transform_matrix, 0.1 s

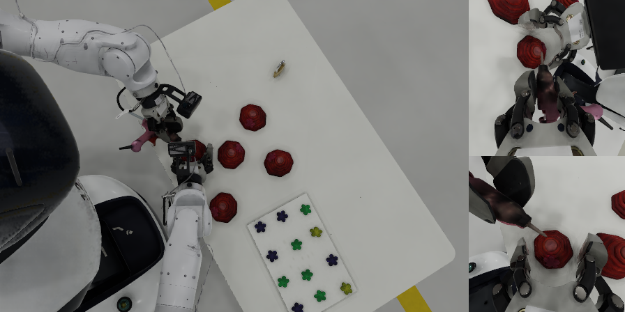R 328 86 34, 41 76 -50, 88 -48 0, 95. L 295 136 95, -3 -65 -76, -73 -50 46, 37. Camera 306 -177 1107, 10 17 -98, 86 -52 0
right matrix: 0.241 0.878 0.414 0.328 0.443 -0.479 0.758 0.086 0.864 0.000 -0.504 0.034; gripper: 0.095
left matrix: 0.683 -0.730 -0.030 0.295 -0.566 -0.503 -0.653 0.136 0.462 0.463 -0.756 0.095; gripper: 0.037

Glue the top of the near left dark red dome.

right matrix: 0.238 0.879 0.413 0.329 0.443 -0.476 0.760 0.087 0.864 0.002 -0.503 0.026; gripper: 0.096
left matrix: 0.683 -0.730 -0.033 0.297 -0.567 -0.501 -0.654 0.133 0.461 0.465 -0.756 0.085; gripper: 0.014
